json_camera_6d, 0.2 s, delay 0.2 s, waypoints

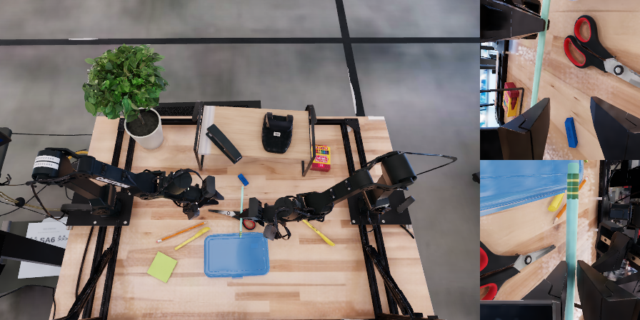R 13 187 969, -89 17 43, -46 -42 -78, 6. L -74 134 985, 83 26 50, -56 51 66, 29. Camera 1051, 1 -42 -91
{"right": {"position": [0.013, 0.187, 0.969], "rotation": [-0.046, 0.891, -0.452, -0.461, -0.421, -0.781], "gripper": 0.006}, "left": {"position": [-0.074, 0.134, 0.985], "rotation": [0.085, 0.824, -0.560, -0.556, 0.506, 0.660], "gripper": 0.029}}

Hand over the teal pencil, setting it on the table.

{"right": {"position": [0.035, 0.200, 0.965], "rotation": [-0.115, 0.864, -0.489, -0.497, -0.477, -0.725], "gripper": 0.000}, "left": {"position": [-0.094, 0.149, 0.986], "rotation": [0.254, 0.687, -0.681, -0.617, 0.657, 0.432], "gripper": 0.030}}
